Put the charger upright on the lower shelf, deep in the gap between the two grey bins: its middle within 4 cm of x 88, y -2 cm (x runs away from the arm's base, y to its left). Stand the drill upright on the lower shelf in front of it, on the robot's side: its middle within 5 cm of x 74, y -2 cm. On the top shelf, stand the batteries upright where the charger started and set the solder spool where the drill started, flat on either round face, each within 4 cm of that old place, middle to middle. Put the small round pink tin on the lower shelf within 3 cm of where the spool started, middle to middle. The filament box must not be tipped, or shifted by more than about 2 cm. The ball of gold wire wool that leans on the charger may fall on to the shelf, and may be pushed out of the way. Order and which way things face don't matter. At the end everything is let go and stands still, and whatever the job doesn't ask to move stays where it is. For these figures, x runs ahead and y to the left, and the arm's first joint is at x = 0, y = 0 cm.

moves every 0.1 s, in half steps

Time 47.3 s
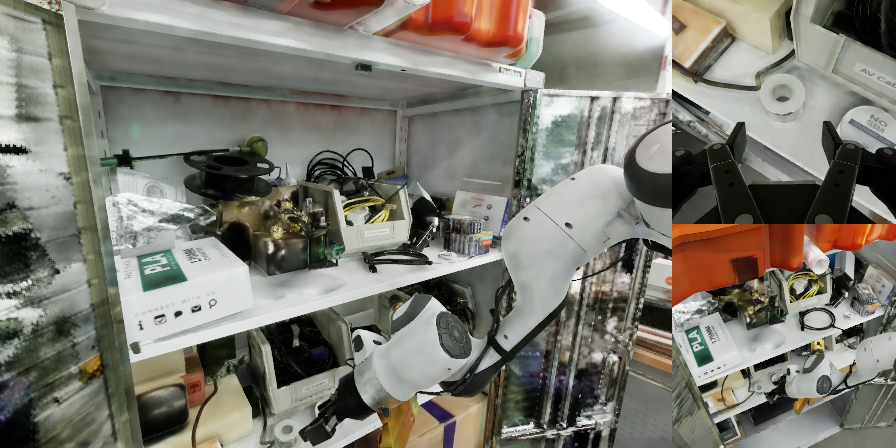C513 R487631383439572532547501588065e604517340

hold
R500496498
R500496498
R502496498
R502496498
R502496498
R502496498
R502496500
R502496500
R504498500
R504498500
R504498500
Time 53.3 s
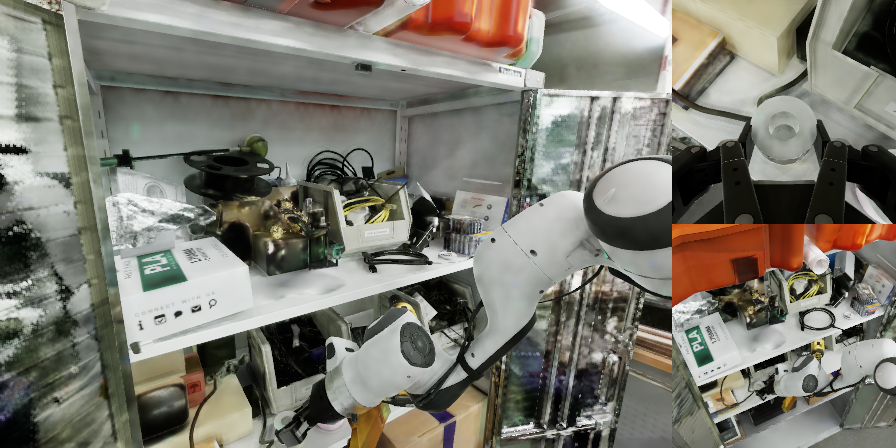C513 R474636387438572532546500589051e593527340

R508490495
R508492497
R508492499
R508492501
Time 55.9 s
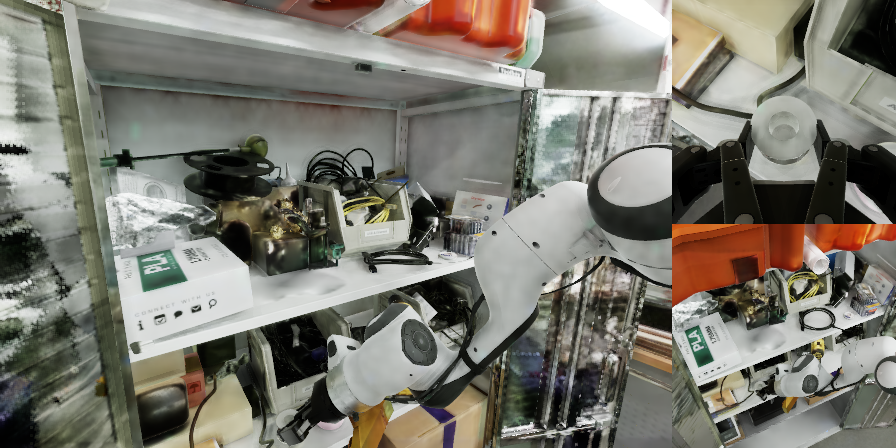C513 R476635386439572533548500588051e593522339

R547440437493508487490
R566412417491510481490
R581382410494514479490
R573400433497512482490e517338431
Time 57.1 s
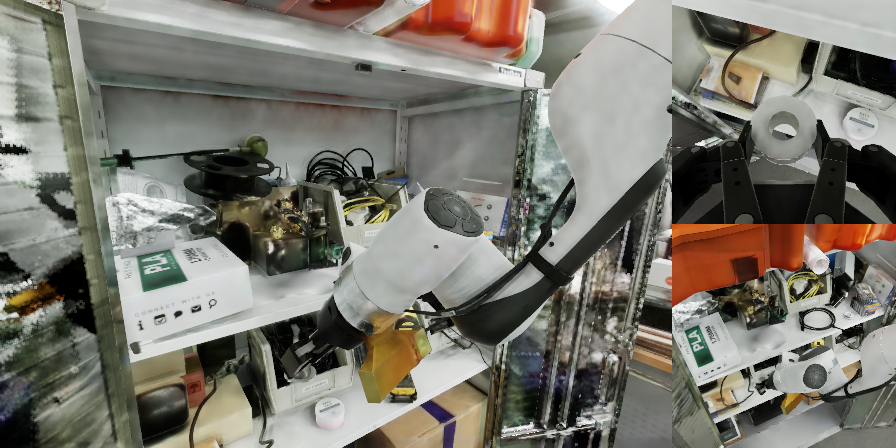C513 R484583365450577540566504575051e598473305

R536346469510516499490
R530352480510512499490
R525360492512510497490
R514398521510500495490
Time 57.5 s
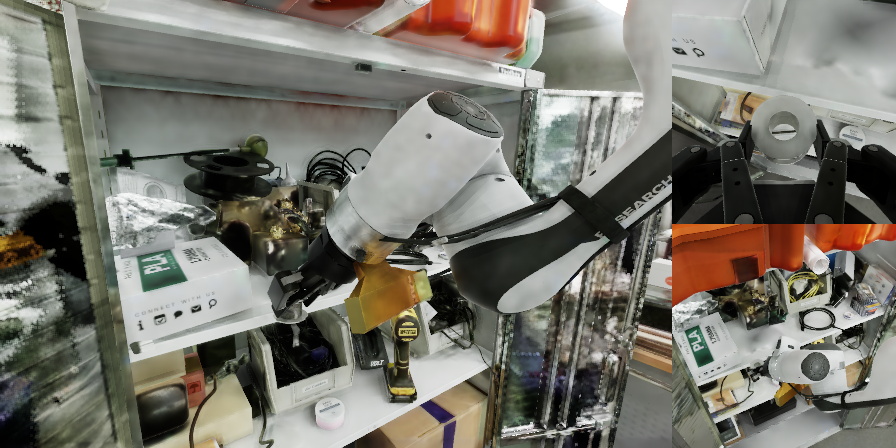C513 R482560363449573545570505571051e601464289

R507436543511494493490
R498470560507488490490
R498496552503488492490
R483516561501484492490
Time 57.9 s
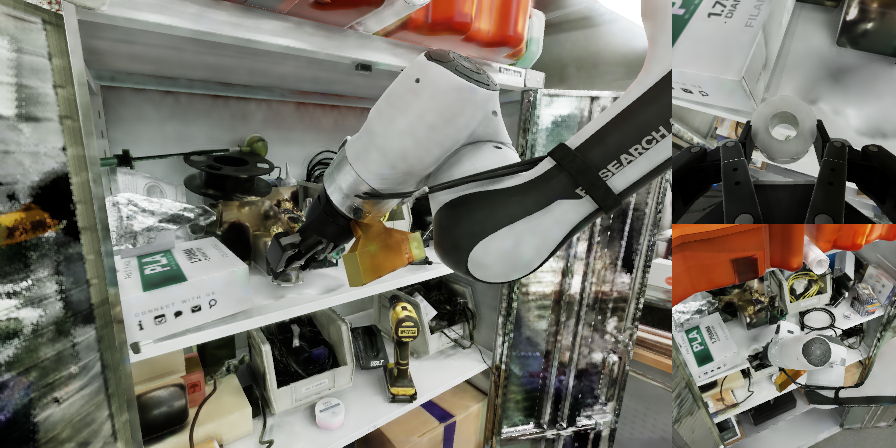C513 R480548369447570548568502573051e602462285

R469532568499480492490
R458540579496474494490
R463538567494478496490
R459540571494476496490e496558612
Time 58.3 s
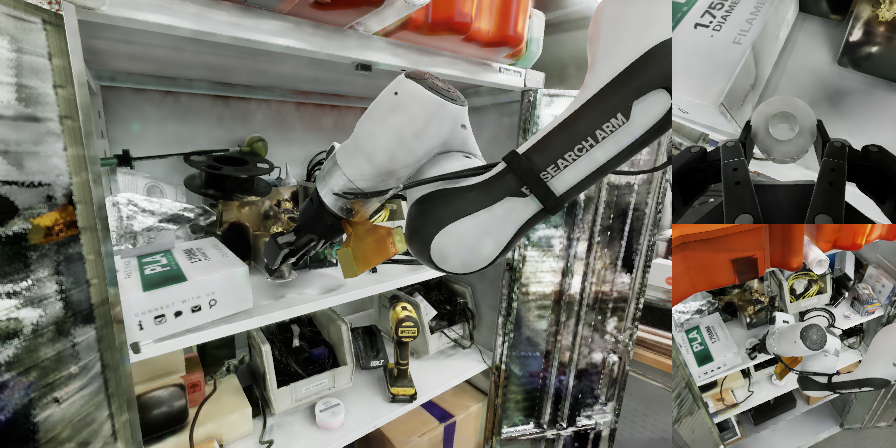C513 R475550380444570544561500579051e602468298

R456540573494476496490e496566610
R453536571496476496490
R462530551496480498490
R467534544496484498490
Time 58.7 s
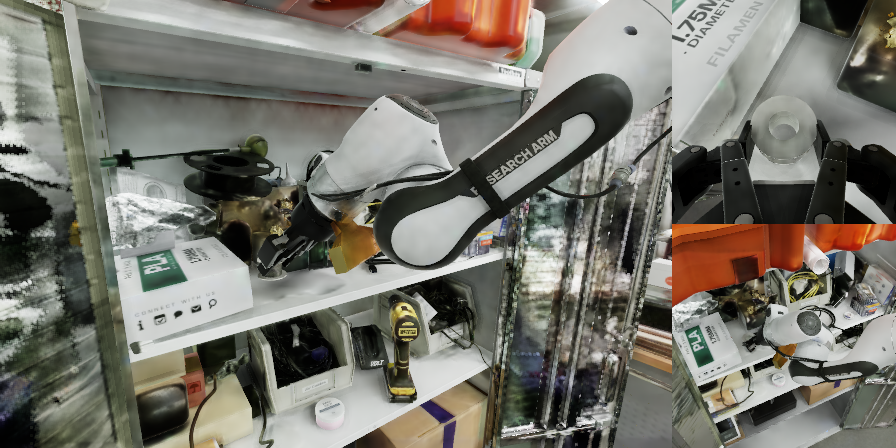C513 R470554389441571539554499584051e601475310

R473534536496486498490
R480532531496486496490
R482532523496488496490
R485532517496490496490
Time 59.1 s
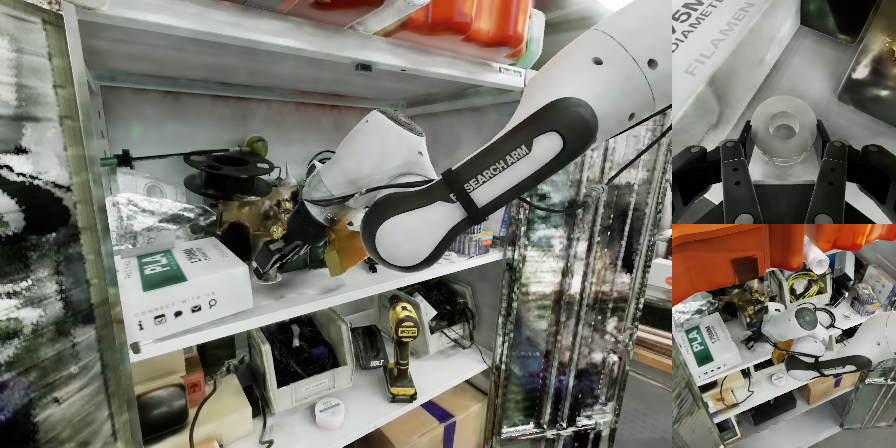C513 R467557393439571536550500586051e600480317

R487530513496492498490
R491526509496494496490
R493526508498494496490
R495526508498496496490
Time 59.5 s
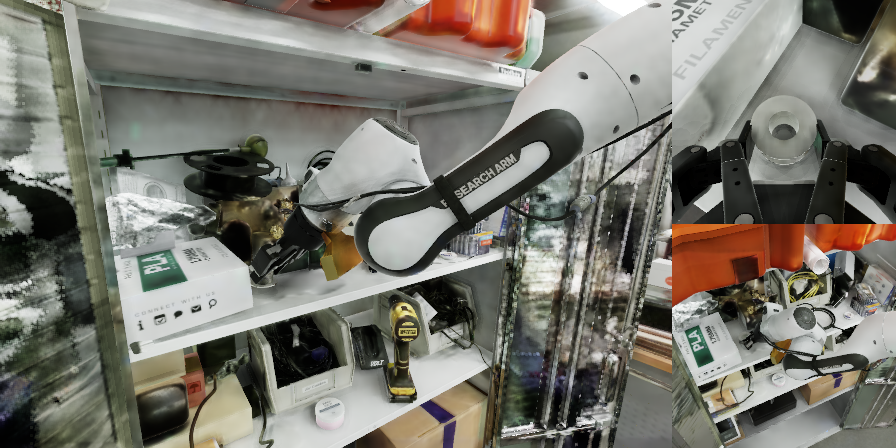C513 R465559394438571534550501587051e599483319

R497528508500496496490
R499530510500496496490
R501526508500496496490
R501520508
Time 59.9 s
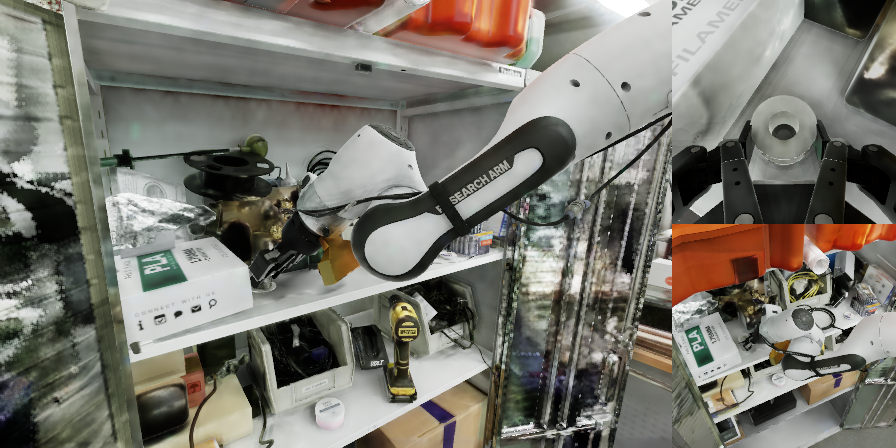C513 R464562394439572534550502587051e598484320

R504514506
R504512506502496496490
R504512506502496496490
R506512506502496496490
R504512504
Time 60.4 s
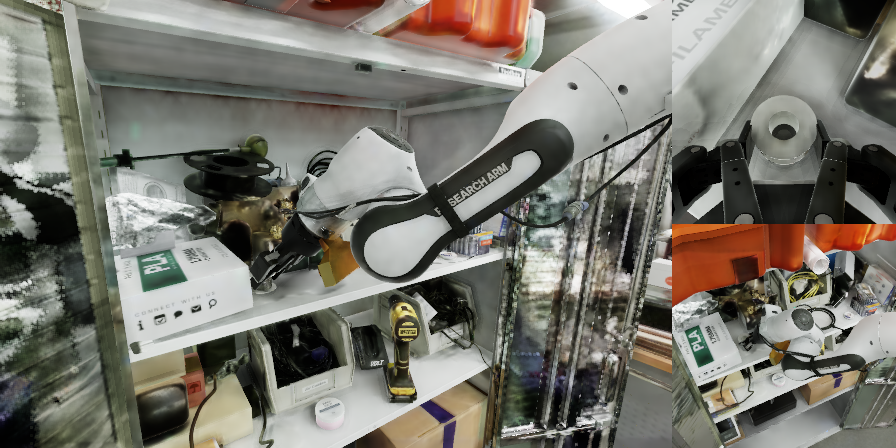C513 R464563395439572534549501587051e598485320

R504508504
R502506502
hold
hold
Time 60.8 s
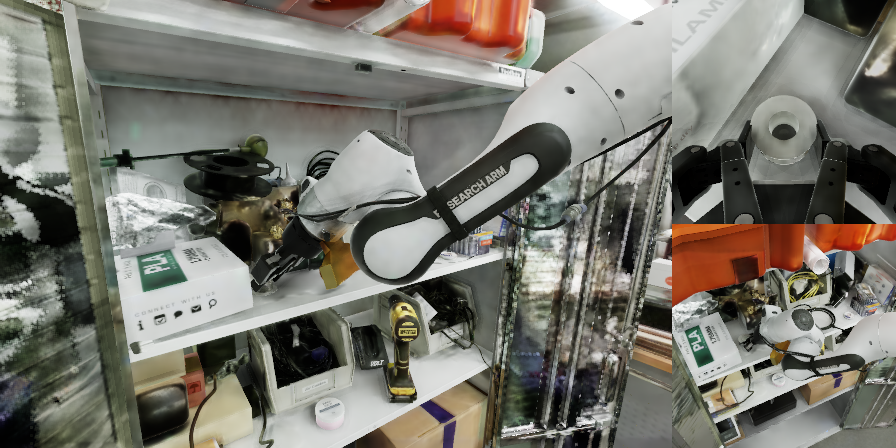C513 R465564395439572533548500588051e598485321

hold
hold
R502498498498500500514
R502496498498500500512
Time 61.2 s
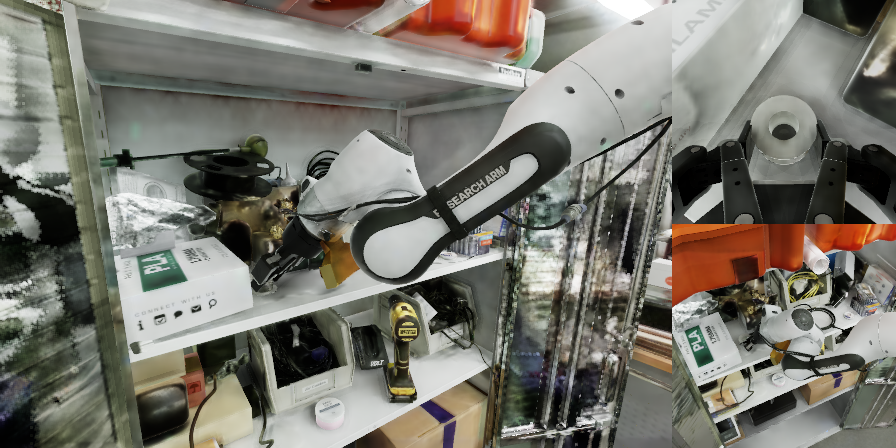C513 R465564396439572533548500588051e598485321

R500494498498500500512
R500494496498500500506
R515476489
R529458482
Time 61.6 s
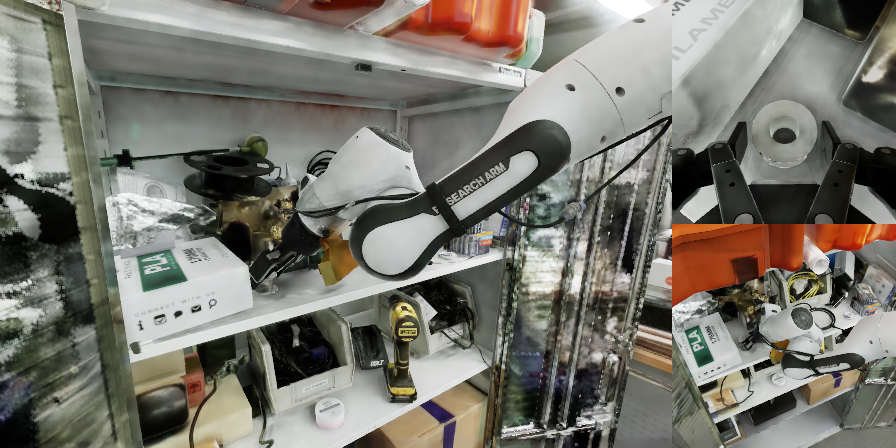C513 R464562396439572533548500588063e598485321

R550440476498504500500
R570432469498508498500
R593442469498518496500
R609454468498528494500
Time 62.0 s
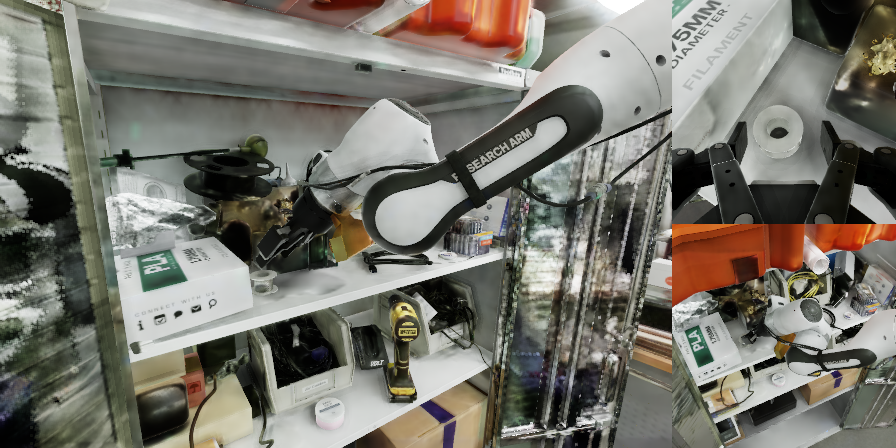C513 R470551395438570535551501586063e604479316

R596474471499528492500
R602480476498538494500
R608482480498546496500
R593488485498540498500
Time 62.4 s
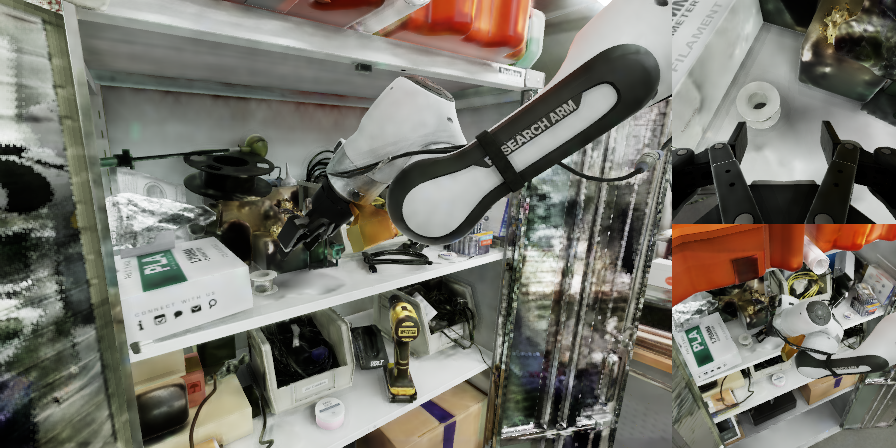C513 R481548394447573543563501577063e606471305

R599482489500540500500
R603478494502542500500
R595482493502538502500
R600482497502536502500
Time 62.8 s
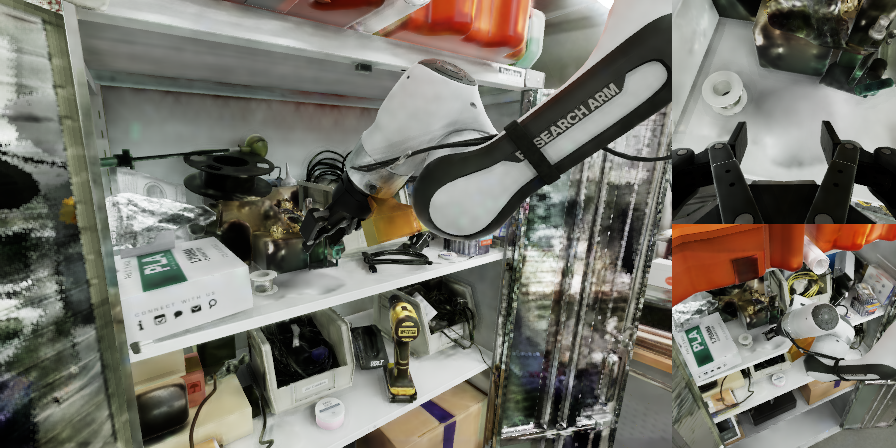C513 R493545395455573552576500565063e606465295

R604484502502536502500
R612484506500536502500
R615488513500534502508
R619490515500530502508
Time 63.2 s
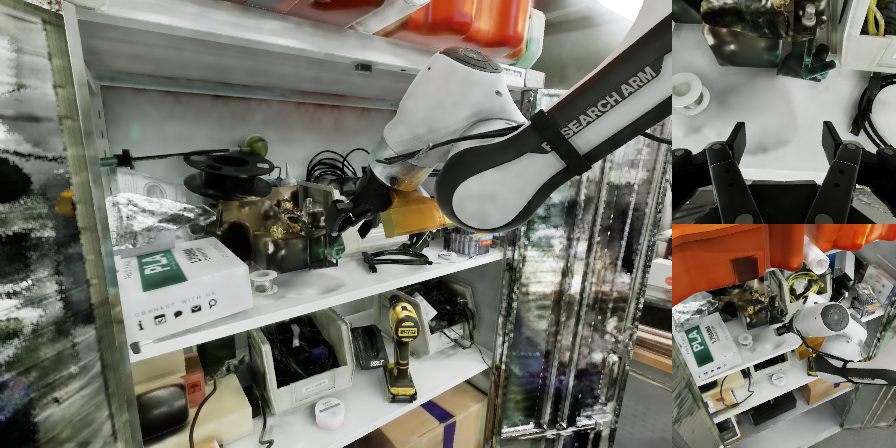C513 R506543399463573558584500554068e606462286

R619492517502528502505
R590496507502520502500
R585496510502516500500
R587496515502514502500
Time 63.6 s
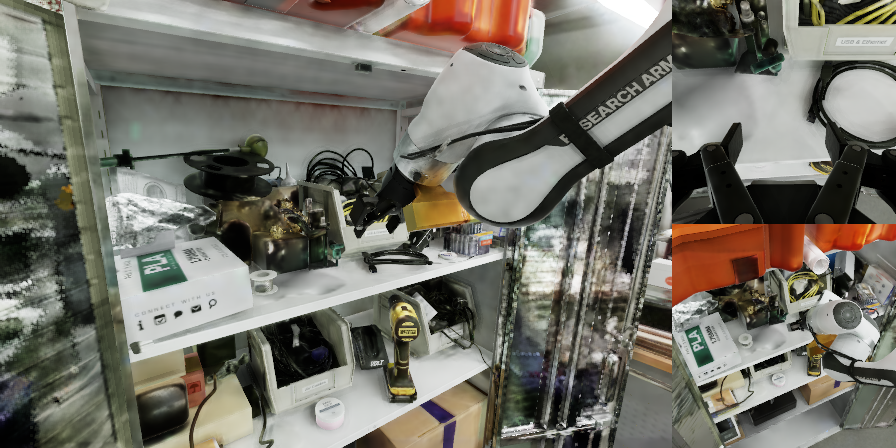C513 R517542402469573561589500545071e607460281

R597496523502514502500
R579498516504510502500
R581498518504508500500
R583498518504508502500
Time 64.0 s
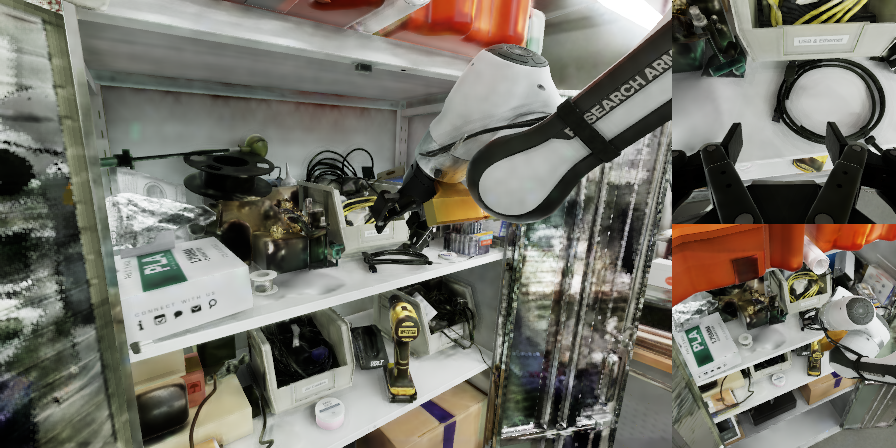C513 R529541408473573563592500540071e608460279

R592498525502510502500
R573498515502508502500
R573498517504506500500
R575498520504506502500
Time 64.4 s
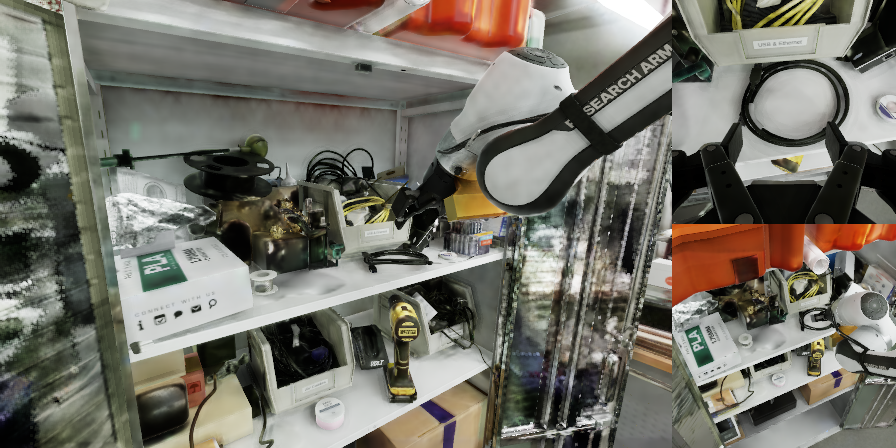C513 R538540413475573564593500537071e609460278

R588498527504506502500
R569500517504506502500
R569500517504506500500
R571500519502506502500
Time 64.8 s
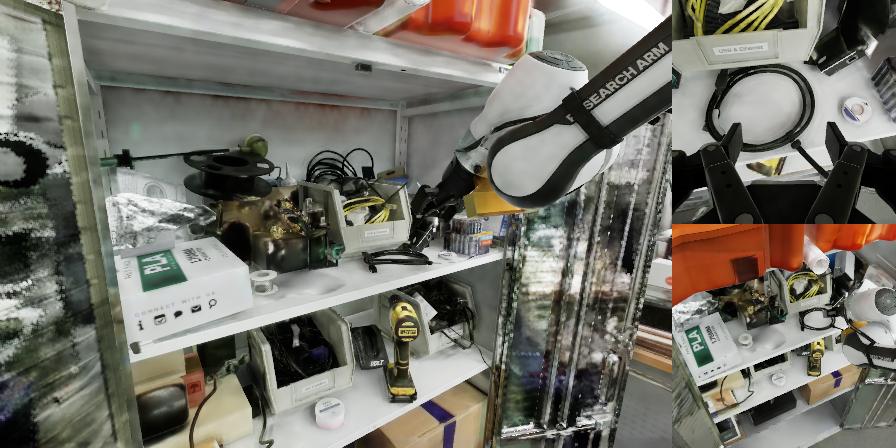C513 R550539418477573565594500534071e610459279

R582500526502506502500
R565500517
R565500521504504502500
R566500525504506502500
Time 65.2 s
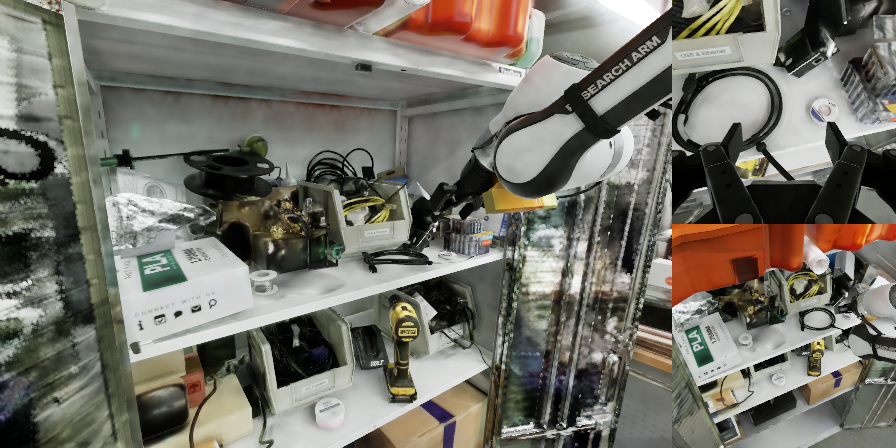C513 R560539423479573565595500531071e611459279

R578500532504506502500
R560502525504504502500
R562502531504504502500
R563502537502506502500
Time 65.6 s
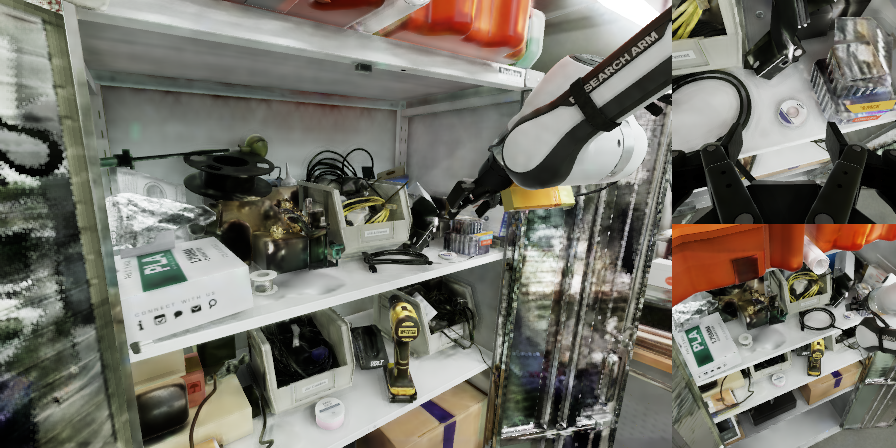C513 R570538426481572566596499529071e612459280

R569502541502506502500
R557504536502506502500
R552506534
R546506530
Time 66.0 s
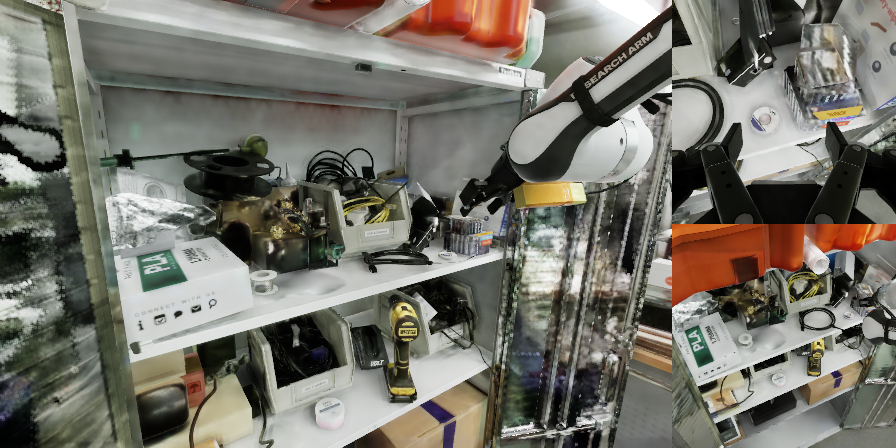C513 R579537431482572568596499526071e613460282

R544506527502504502500
R540506525
R537508521
R531508518
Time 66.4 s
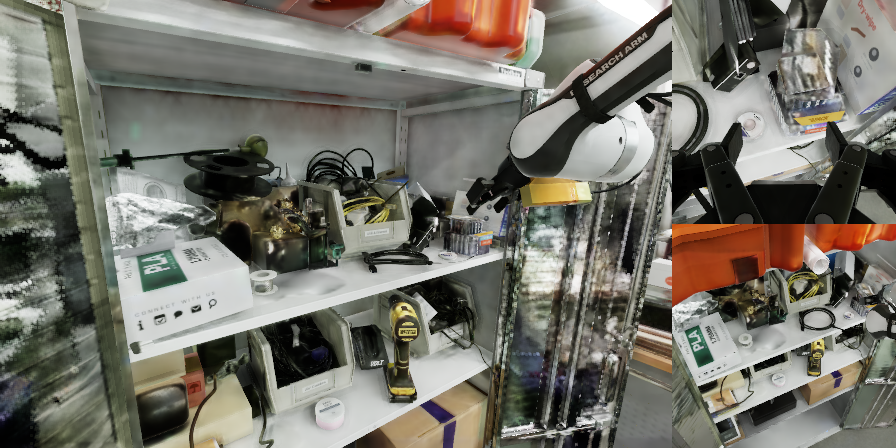C513 R584537434483571568597499525071e614460284

R529508516500504502500
R529508516
R529508514
R529508514
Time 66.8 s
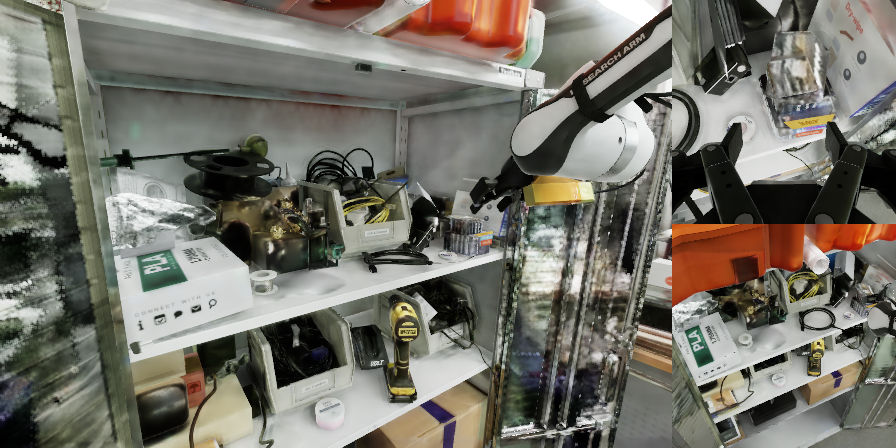C513 R586537436483571569597499524071e614461285

R523508510
R518508507
R514510505
R512510503
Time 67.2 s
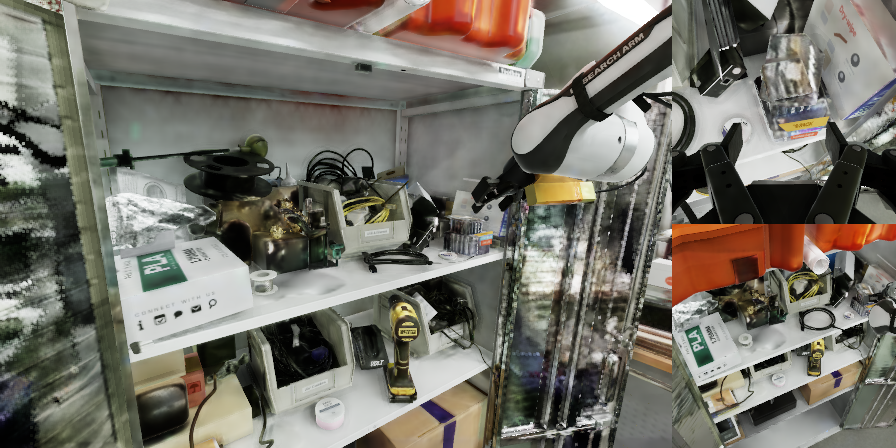C513 R588537437483571569597499524071e615461285

R512510503
R512510503
R510508503
R506506502
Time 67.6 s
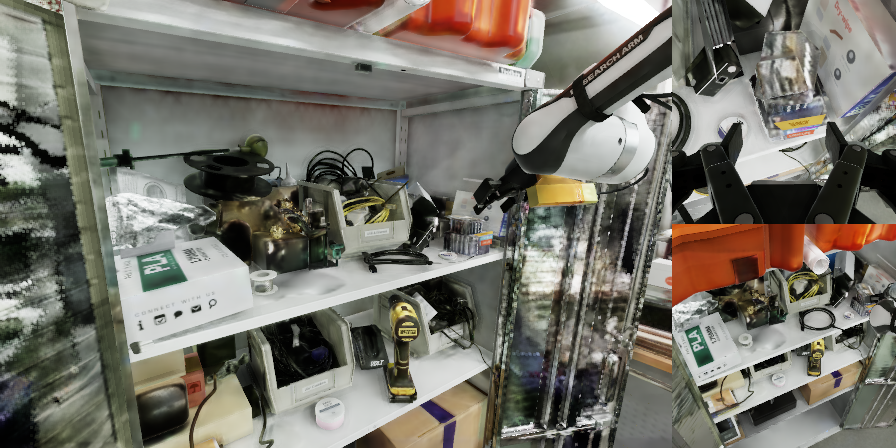C513 R589537437483571569597500524071e615461286

hold
hold
R496500498
hold
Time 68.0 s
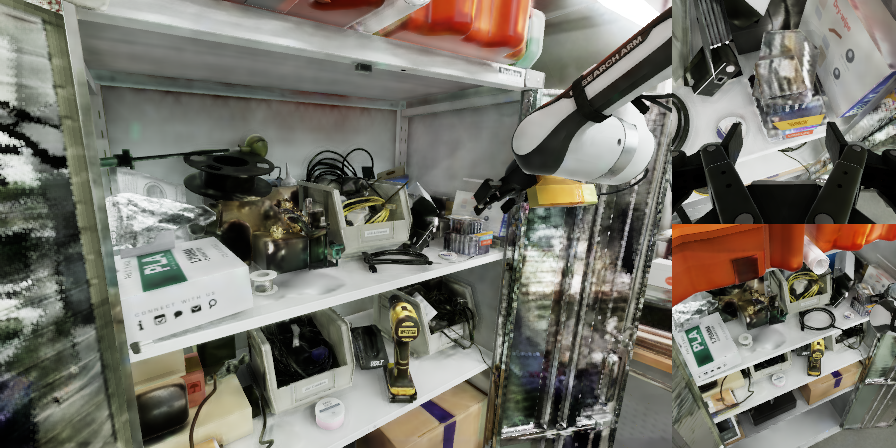C513 R589538437483571568597500524071e615461286

hold
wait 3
R497512512
R494526526
R489542543
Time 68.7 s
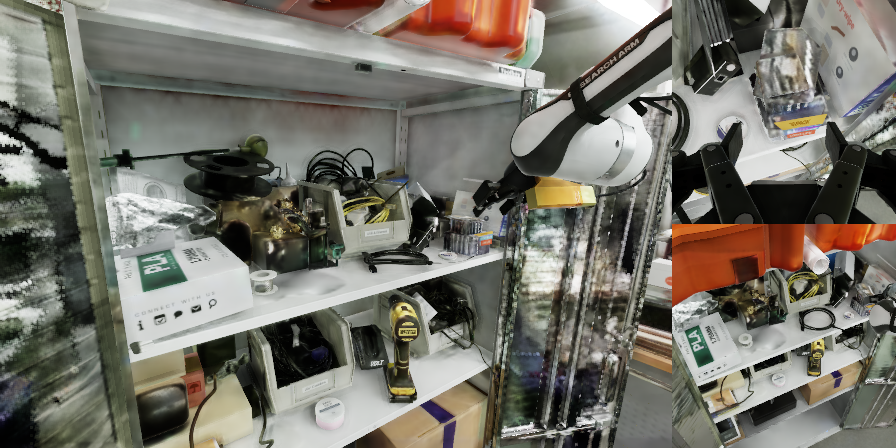C513 R589540438483572568597500524071e615462288

R486554559
R485556567
R485552569
R485544563506504502500
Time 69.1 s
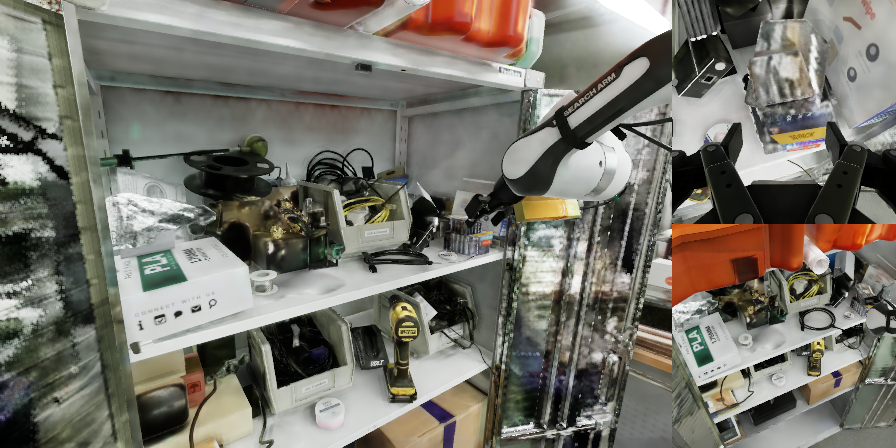C513 R588548445483573566597500525071e616465297

R484536557506502502500
R483524545506502502500
R485518537506502500500
R488508527506502500500
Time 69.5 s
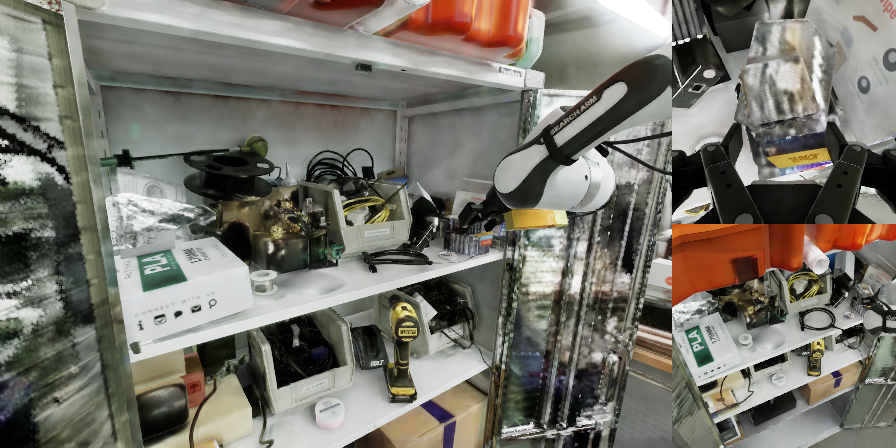C513 R586553450483573566597500525071e616468303

R491502519506502500500
R491498513506504500500
R493498510506504500500
R493500508
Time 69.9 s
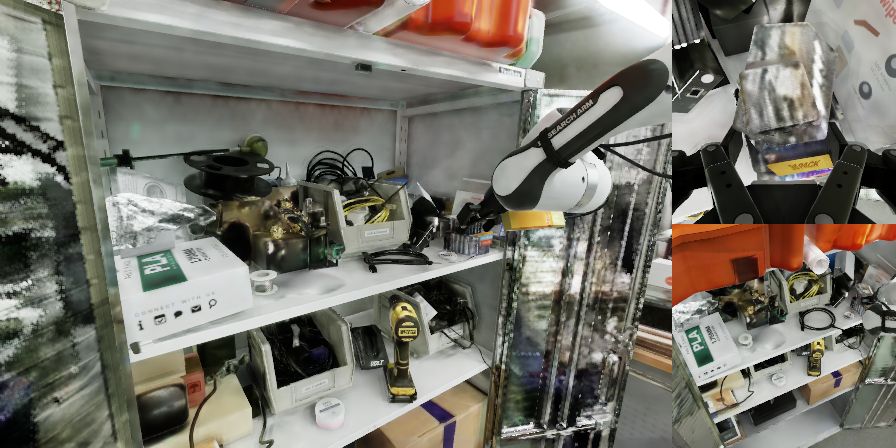C513 R586553451483572567597500524071e616469304

R493500508
R494502506504502500460
R496502504502500500460
R500500502500500500460
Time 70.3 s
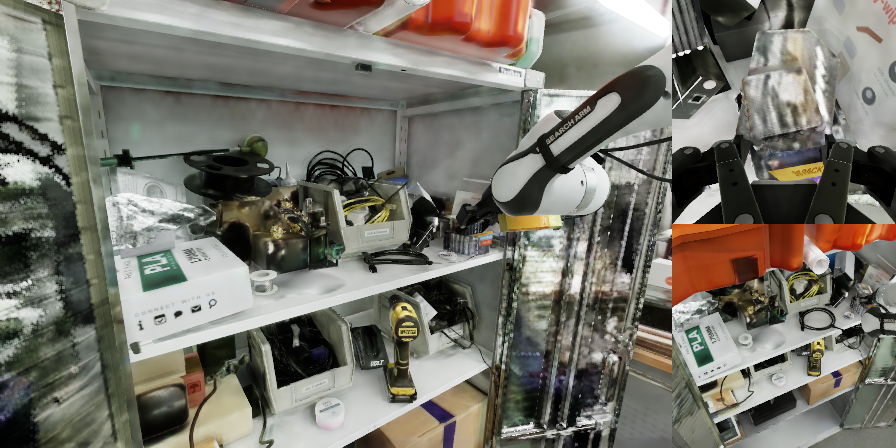C513 R585552452483571569597500524056e616469305

R500502500500500500460
R500502500498500500460
R500502500498500500460
R500502500498500500460
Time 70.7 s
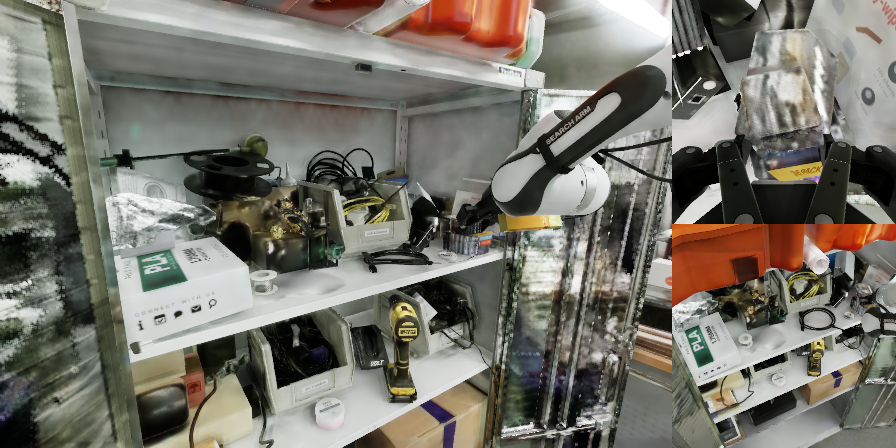C513 R585552452483571569597500523055e616469305

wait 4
R505492490
R509482481
R514470469
R521460459
R519460459
R515460463
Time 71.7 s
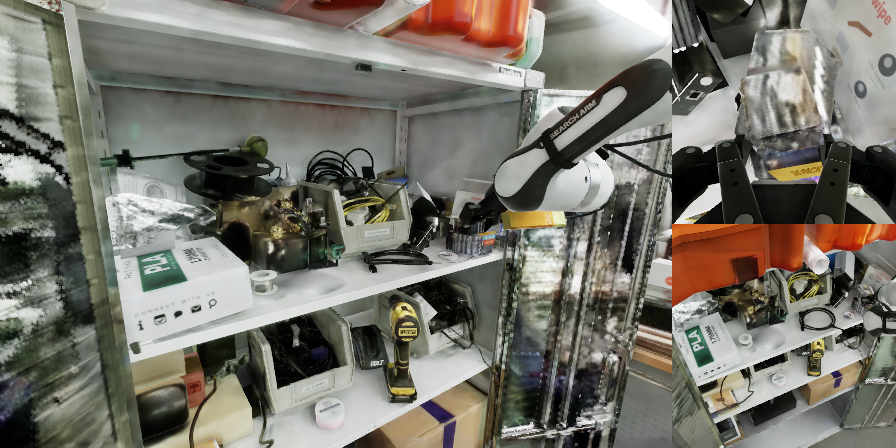C513 R587552451483572567597501523055e616468304

R510462471
R506464474
R504464478506498498490
R505464480506498498490
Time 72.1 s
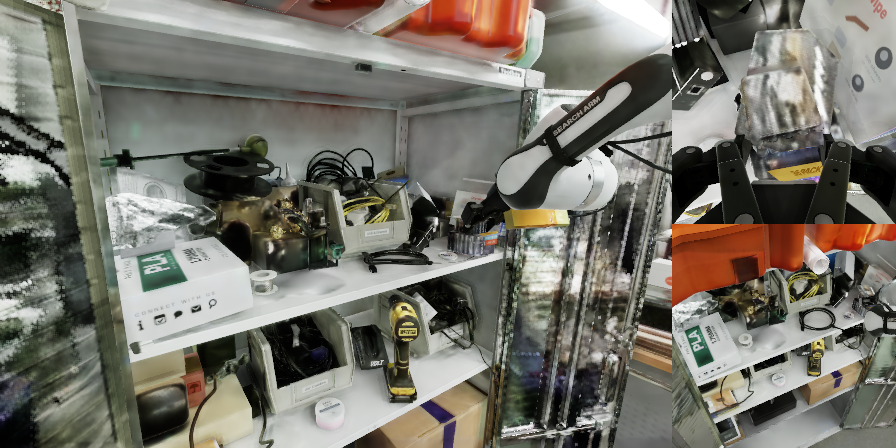C513 R587551449484572567597501523055e617467302

R505464482506498498490
R505472486
R503484492
R502496498
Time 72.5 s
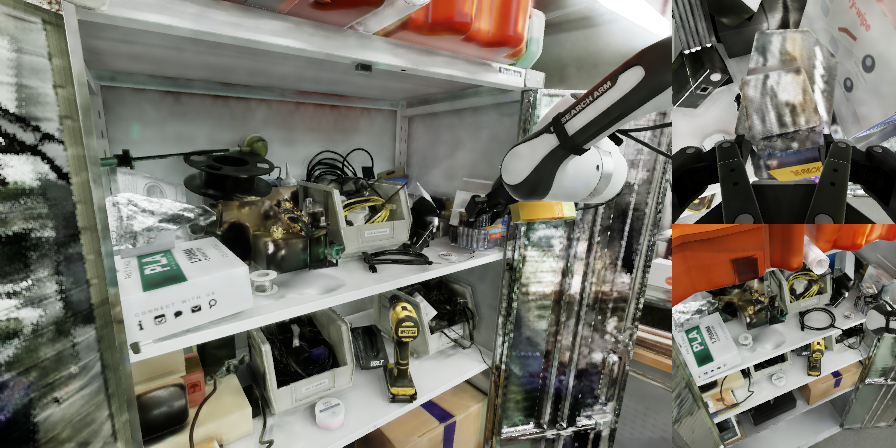C513 R588547446484571568597500523055e616465298

R500502504
R499504508
R499502510
R497502510
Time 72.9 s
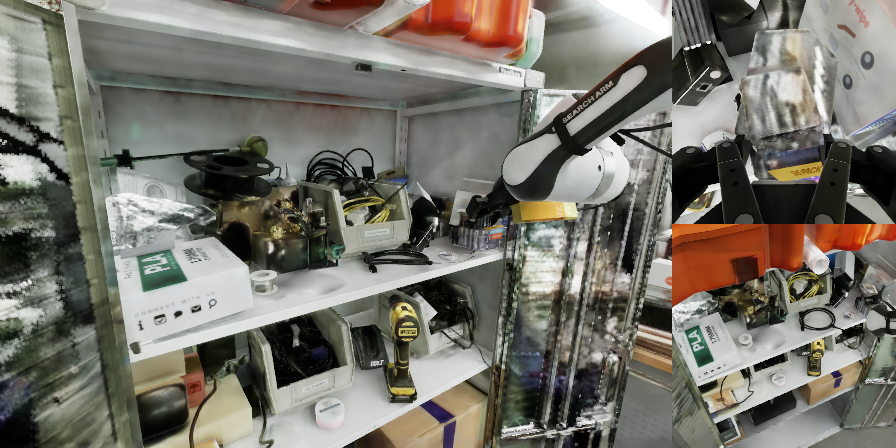C513 R588547446484571568597500523055e616465298

R497502510
R497504510
R497504508
R497502508
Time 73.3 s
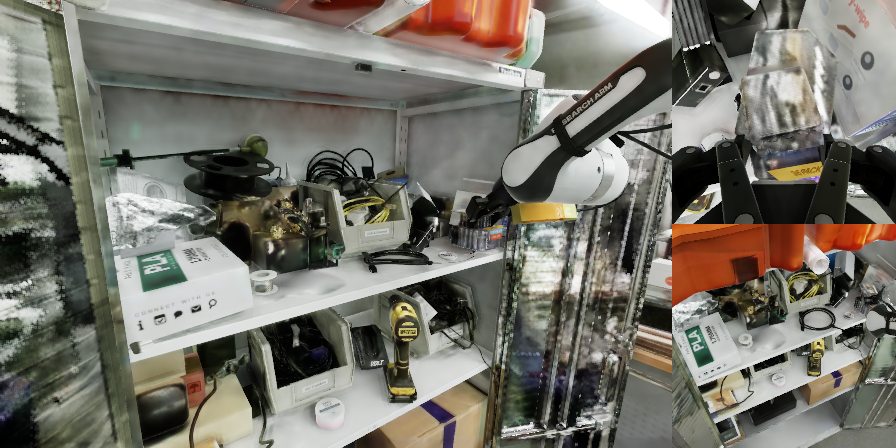C513 R588547446484571569597500523055e617465298

R497500508
R498498506
R498496506
R498496504
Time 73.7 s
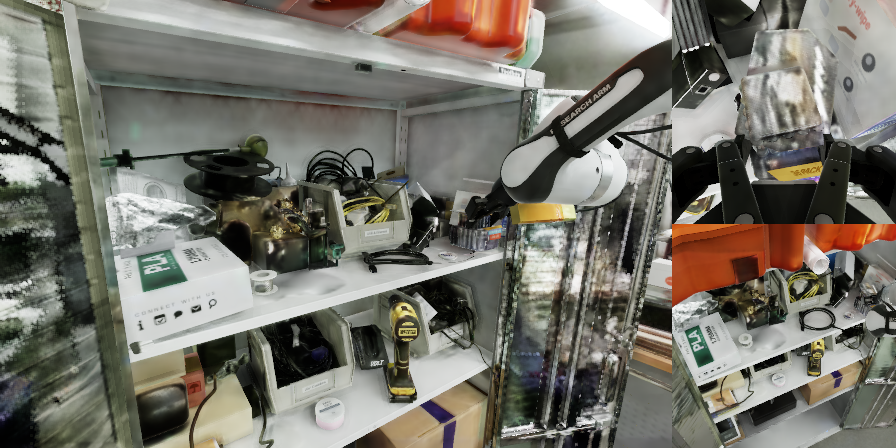C513 R588547447483571569597500523055e617466299

hold
hold
hold
hold
R509482483
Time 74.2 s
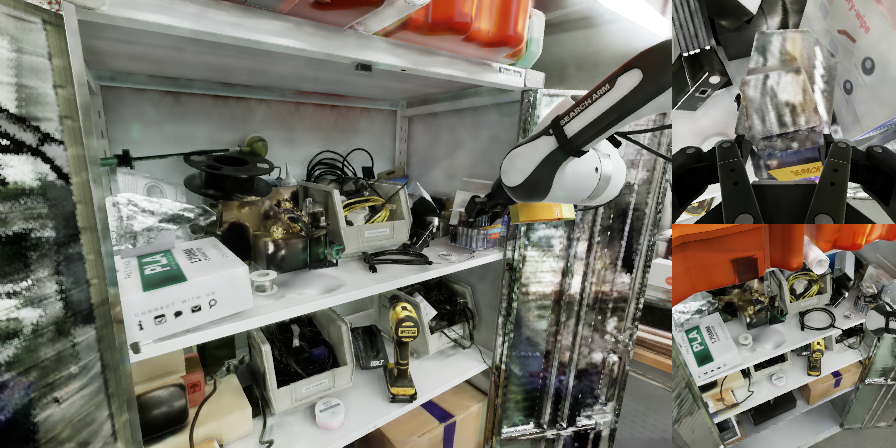C513 R588547447483570569597500523055e617466298

R519460465
R508422452
R498392440
R467408427
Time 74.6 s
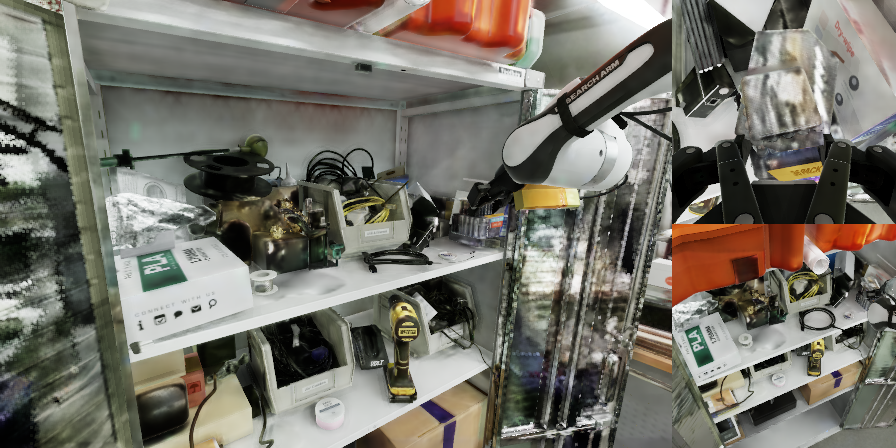C513 R587537446482569570597500524055e616464294

R444438422494502498490
R430474419494506498490
R449500432494506498490
R453510436494508498490
